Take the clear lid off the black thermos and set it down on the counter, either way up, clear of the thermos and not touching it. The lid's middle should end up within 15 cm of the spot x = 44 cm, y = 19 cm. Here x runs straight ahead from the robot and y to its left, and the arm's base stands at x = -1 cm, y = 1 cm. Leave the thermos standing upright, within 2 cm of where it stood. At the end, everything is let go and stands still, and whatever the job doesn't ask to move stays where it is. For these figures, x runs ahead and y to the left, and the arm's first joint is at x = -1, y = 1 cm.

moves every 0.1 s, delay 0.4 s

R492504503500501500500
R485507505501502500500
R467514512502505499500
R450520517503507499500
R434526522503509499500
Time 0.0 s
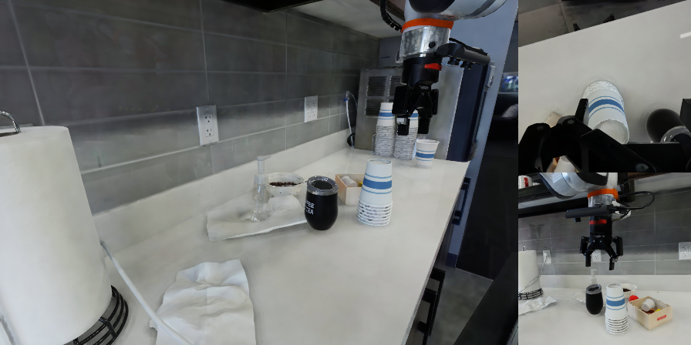C518 R584533401498599490418493444088e629431301

R425529526503510498500
R421531530503511498500
R420532532503512498500
R426533531502511499500
R432533529502511499500
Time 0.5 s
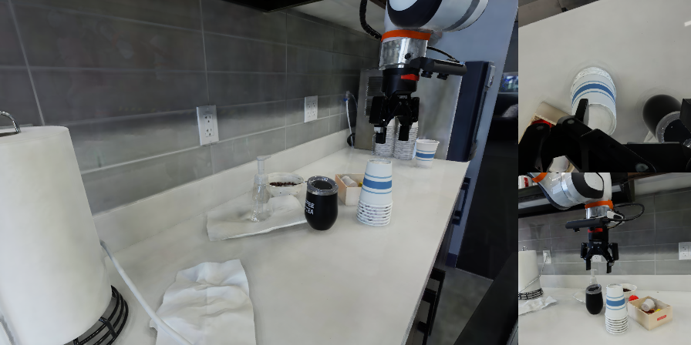C518 R572538404498600494414496448088e623430308

R446530525502509499500
R456526521501508500500
R470518516501506500500
R480512512501504500500
R487505508
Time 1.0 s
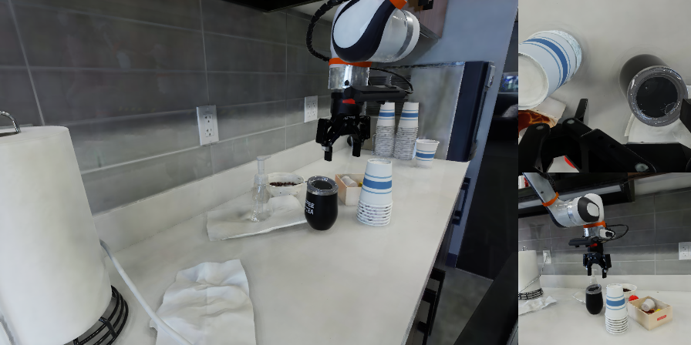C518 R546550413500600499409500459088e608429326

R491500506
R493498504
R494497503
R494498503
R495498503
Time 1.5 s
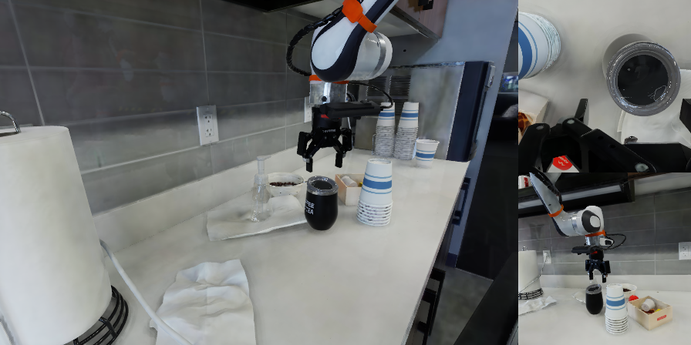C518 R538557417501600499407500463088e601432335

R495498502
R497499502
hold
hold
hold
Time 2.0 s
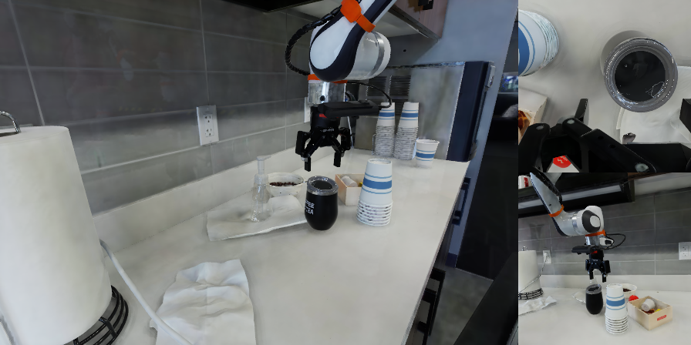C518 R537557418500600500407500464088e600432335

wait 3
R501502492
R500505483500498500500
R500512480500497500500
R501519479500496500500
R503521484
R504521490
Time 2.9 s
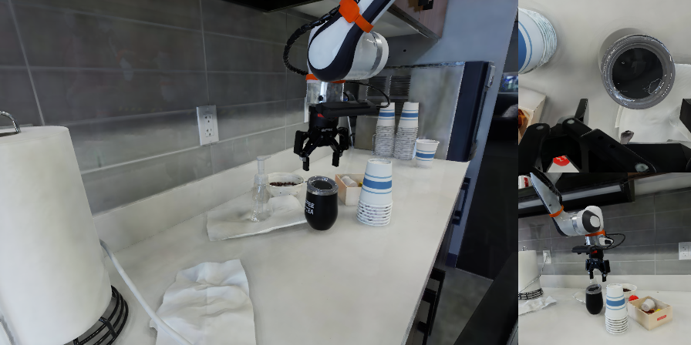C518 R536557418501600500407501464088e600432336

R504517494
R504512496
R503507497
R503504497
R503502497
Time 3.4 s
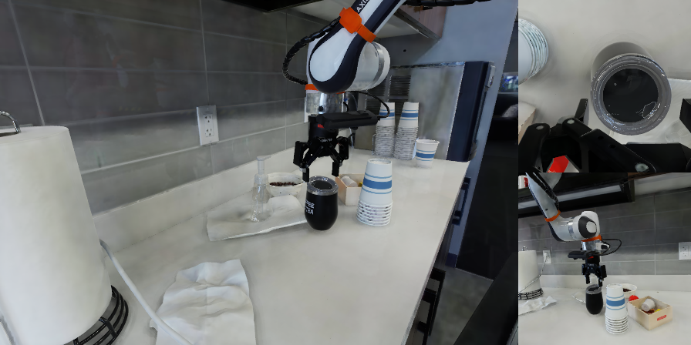C518 R536563413501600500408501462088e599432336

R503501497
R503501497
R503501497
R503501497
R503500497
R502499498
R501498499
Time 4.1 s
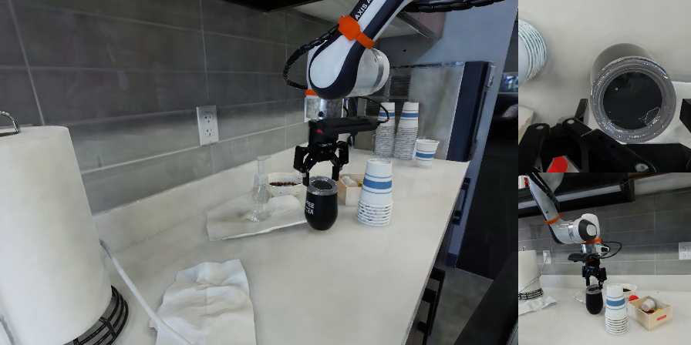C518 R536565413501600500408501462088e598433337

R501497499
R501497499
R501497499
R501497499
R501498499
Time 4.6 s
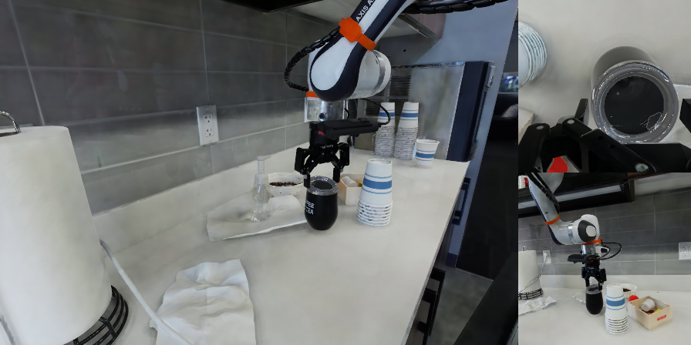C518 R536566412501600500408501461088e598433337

hold
hold
hold
hold
hold
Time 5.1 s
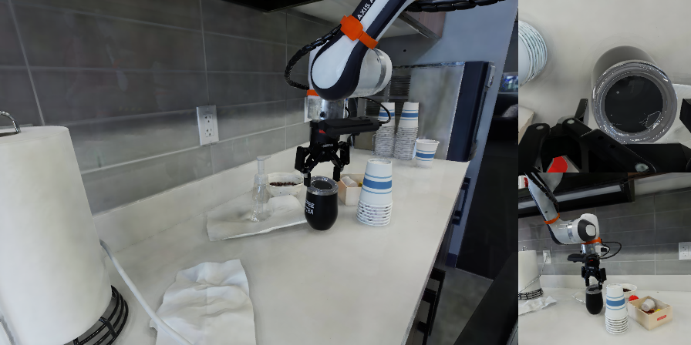C518 R536565412501600500408501461088e598432336

R500500500500500500460
R500500500500500500460
R500500500500500500460
R500500500500500500460
R500500500500500500460
R500500500500500500460
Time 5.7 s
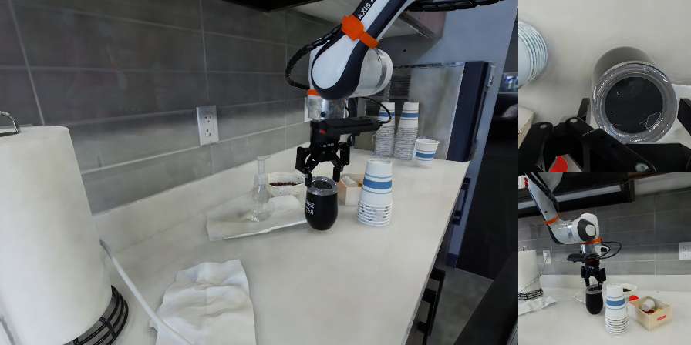C518 R536565412501600500408501461081e599432336

R500498500
R500497500
R500491500
R500485500
R500475500
R501468500
R491466487497500499490
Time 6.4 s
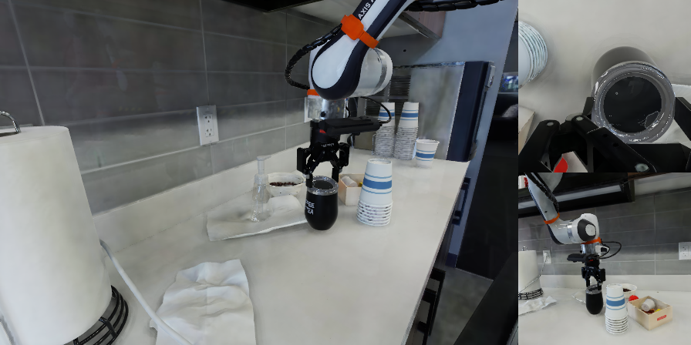C518 R536565412500600500408501461078e599432336

R481468475495500498490
R464482455493501497490
R450495440491502496490
R445515433490502495490
R444530434489503495490
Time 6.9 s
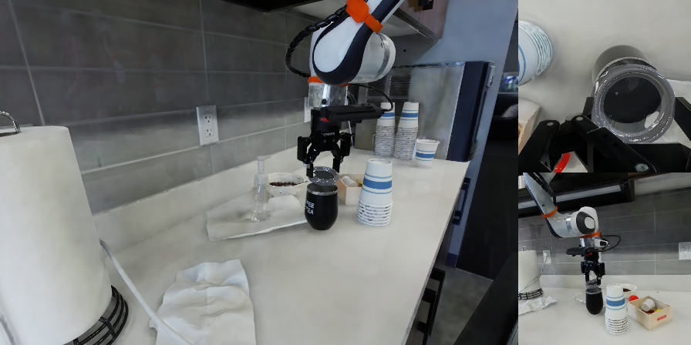C518 R536557411501600500408501460078e601431332

R451551445488503495490
R456567454488504495490
R465575470491504496490
R470578482494504498490
R476569491496504499490
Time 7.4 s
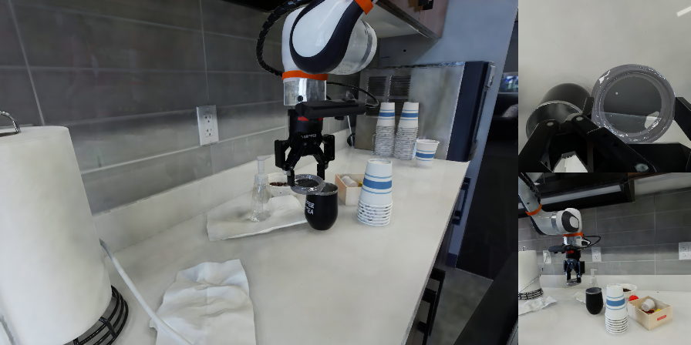C518 R521557388505599491409501458078e598431330

R480559496498504500490
R483544499498504500490
R485533500499504500490
R486522501499504500490
R487515501500503500490
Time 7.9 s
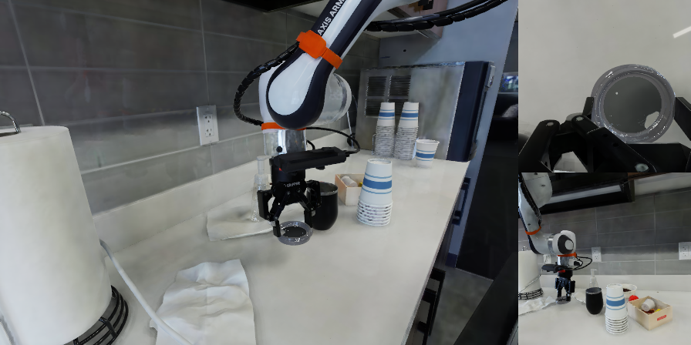C518 R514581377509598483409501458078e584438340

R488510501500503500490
R489508501500503500490
R490507501500503500490
R490507501500503500490
R490507500500503500490
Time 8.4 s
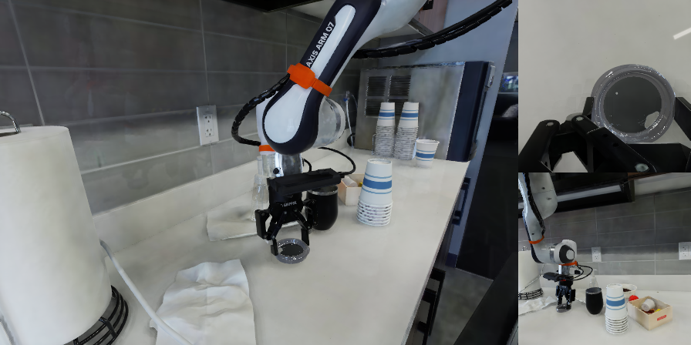C518 R512590377509598482409501458078e578442345

R491507500500503500490
R492507500500503500490
R494505500
R497503501
hold
hold
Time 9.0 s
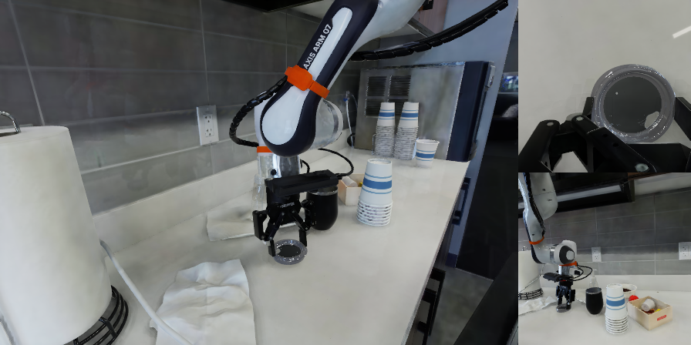C518 R511591377509598482409501459078e577443345

hold
hold
hold
hold
hold
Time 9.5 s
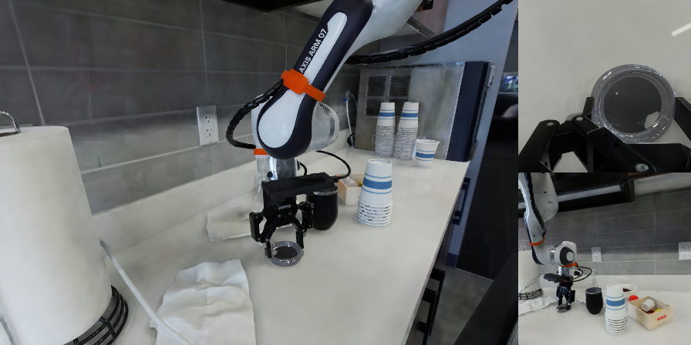C518 R509592377509598482408501461078e576444346

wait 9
R501500499500500500514
R501500499500500500511
R501499499500500500511
R500499499500500500505
R497490500
R496482501
R496465501
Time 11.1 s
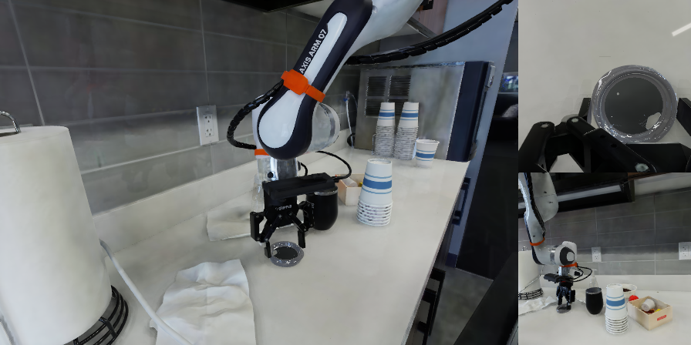C518 R510592377509598481408501461086e576444346

R497448501
R499438499
R500434499
R501450498
R501468497
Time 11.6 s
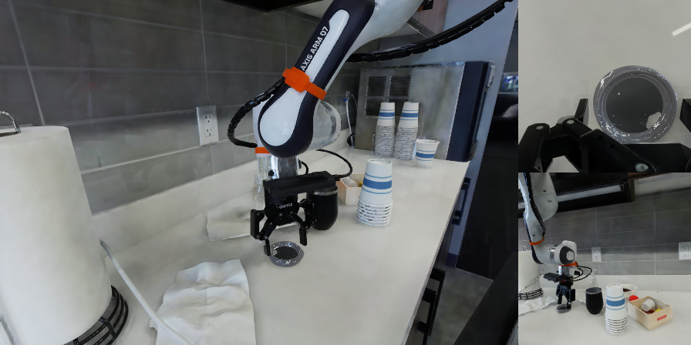C518 R510590377509598482408501461088e577443345

R502484497
R502493497
R502495497
R502495497
R501495498
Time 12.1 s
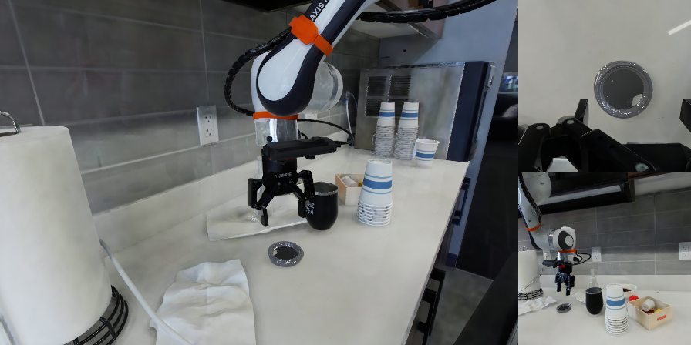C518 R509574378508598483408500461088e585437338

R500495499
R499495500
R499496500
R499497500
hold
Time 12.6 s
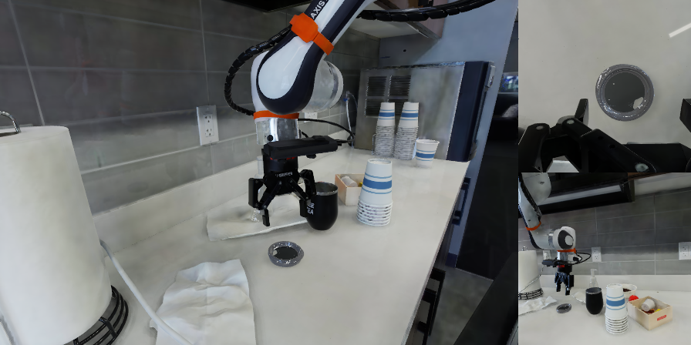C518 R510573377509598482408501461088e585437338

hold
hold
hold
hold
hold
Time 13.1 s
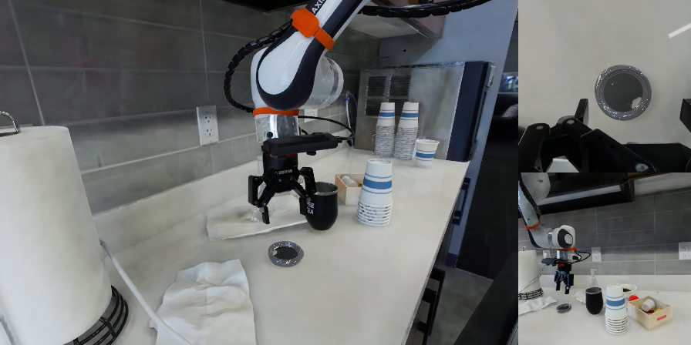C518 R510572377509598482408501461088e586436337

hold
hold
hold
hold
hold
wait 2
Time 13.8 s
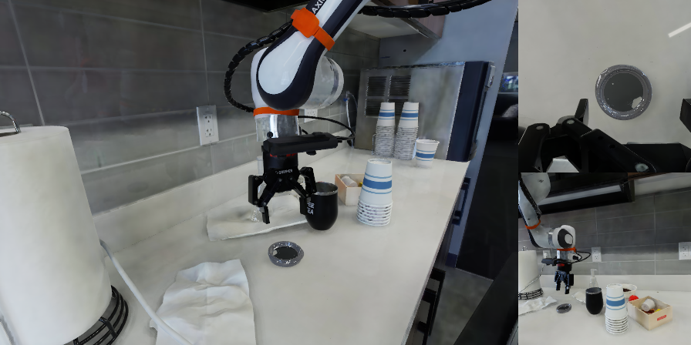C518 R510572377509598482408501461088e586436338

hold
hold
hold
hold
hold
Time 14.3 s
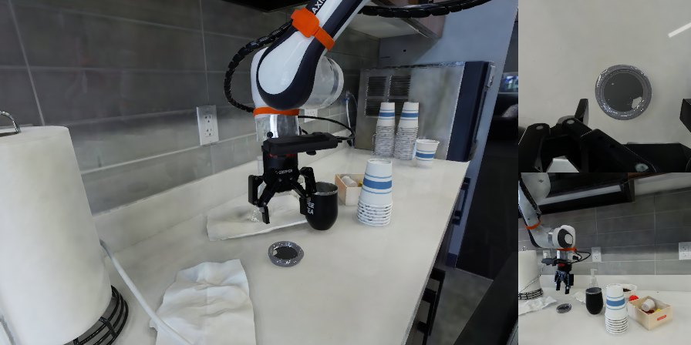C518 R510572377509598482408501461088e586436338

done
